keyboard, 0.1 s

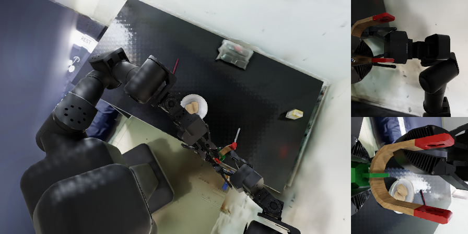R 156 684 7, -55 52 65, 75 -4 66, 40. L 124 602 -7, 62 38 -69, -75 4 -66, 6. Camera 808, 0 98 21, 100 0 0

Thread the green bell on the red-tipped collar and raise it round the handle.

R> z21 L> x6
